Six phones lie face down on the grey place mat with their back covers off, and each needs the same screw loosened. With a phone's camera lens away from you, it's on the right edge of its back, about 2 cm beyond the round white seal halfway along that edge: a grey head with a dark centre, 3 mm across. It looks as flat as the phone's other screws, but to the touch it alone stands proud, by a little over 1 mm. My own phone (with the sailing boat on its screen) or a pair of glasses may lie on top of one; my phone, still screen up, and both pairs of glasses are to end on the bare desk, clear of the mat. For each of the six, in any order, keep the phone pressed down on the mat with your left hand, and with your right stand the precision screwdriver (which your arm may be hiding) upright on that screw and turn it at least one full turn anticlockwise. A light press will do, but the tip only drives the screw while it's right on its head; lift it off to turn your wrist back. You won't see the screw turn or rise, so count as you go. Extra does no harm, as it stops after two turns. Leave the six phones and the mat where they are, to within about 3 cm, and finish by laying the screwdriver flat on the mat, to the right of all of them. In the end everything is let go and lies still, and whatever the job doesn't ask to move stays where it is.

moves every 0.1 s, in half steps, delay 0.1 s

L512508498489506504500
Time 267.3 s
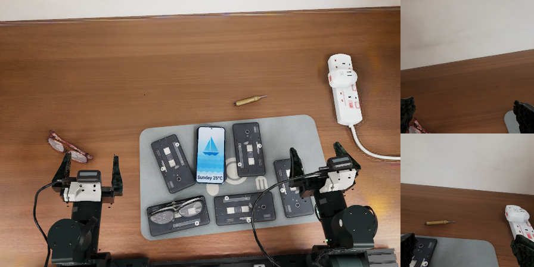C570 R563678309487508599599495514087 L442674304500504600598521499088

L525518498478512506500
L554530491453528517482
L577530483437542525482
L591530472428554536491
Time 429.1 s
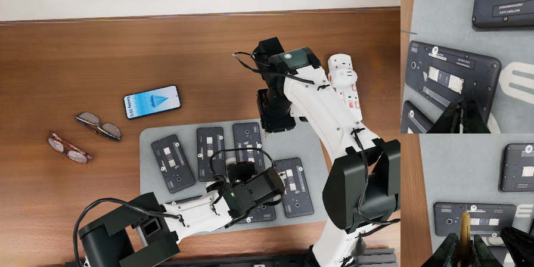C570 R543696327504600496511496401010 L532717306527576559520555419000

R499480506507504505491 L492518503
R497490503505502504491 L494516499
R493504501 L494516499
R488510497 L493514497
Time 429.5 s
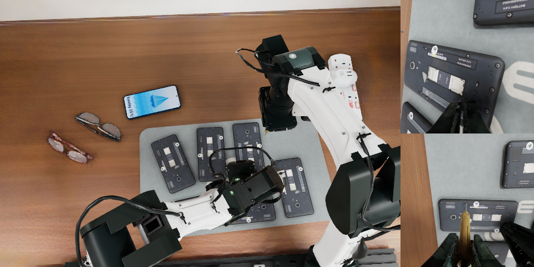C570 R542694328501600500509500400010 L532717307527576559519556419000

R488516493 L493514497
R484516491 L493514497
R486514492 L493514497
R486514492 L493514497
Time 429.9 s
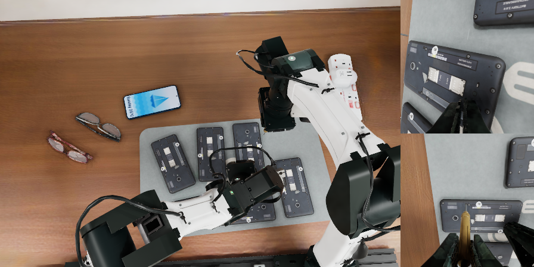C570 R542695328501600500507500400010 L532717307527576559519556419000

R488512493 L493514497
R489510491 L493514497
R488508493 L493514497
R490506493 L493514497
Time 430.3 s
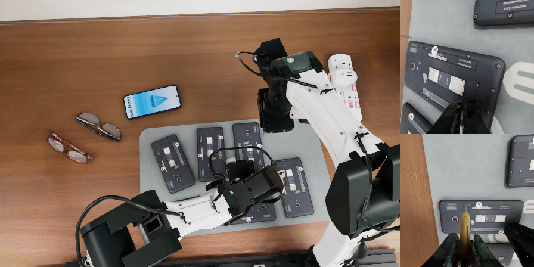C570 R542696328501600500507500400010 L532717307527576559519556419000

R490506493 L493514497
R490506493 L493514497
R492506494 L493514497
R494504498 L493514497
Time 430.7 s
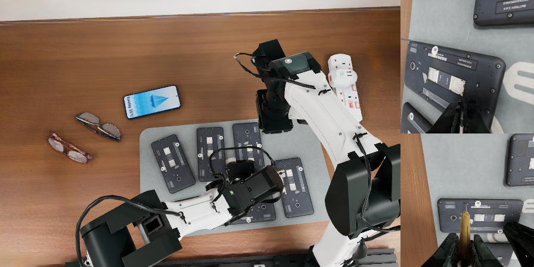C570 R541697327501600500508499400010 L532717307527576559519556419000

L493514497
L493514497
L493514497
L493514497
R498506499 L493514497
R496508500 L493514497
R496510498498498499491 L493514497
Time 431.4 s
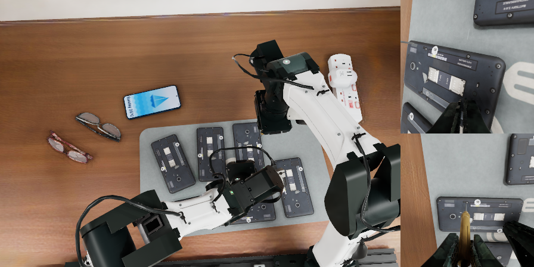C570 R540697327501600500509500400010 L532717307527576559519556419000

R496512498 L493514497
R498510499 L493514497
R501510498 L493514497
R501508498 L493514497
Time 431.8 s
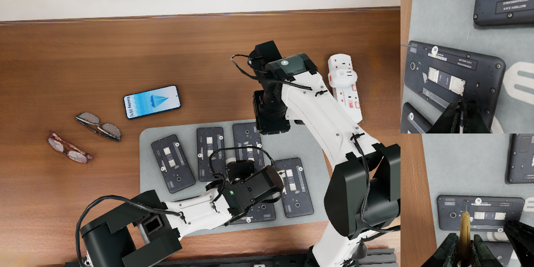C570 R540697327501600500510500400010 L532717307527576559519556419000

R501510498 L493514497
R501508498 L493514497
R501508498 L493514497
R501508498 L493514497
R501508498 L493514497
R500506500 L493514497
L493514497
L493514497
L493514497
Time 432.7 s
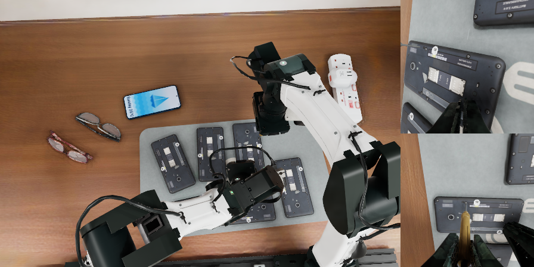C570 R540698327501600499510499400010 L532717307527576559519556419000

L493514497
R499500502 L493514497
R497502501 L493514497
L493514497
R498504499 L493514497
R499506497 L493514497
R501506498 L493514497
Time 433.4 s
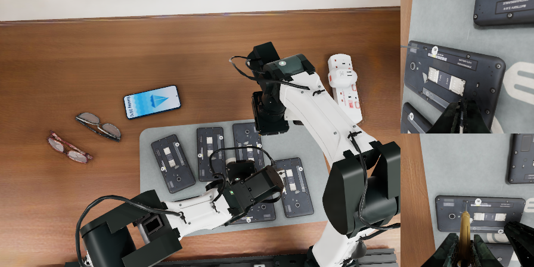C570 R539698328501600500510500401010 L532717307527576559519556419000

R502508496 L493514497
R502506496 L493514497
R502508496 L493514497
R502506496 L493514497
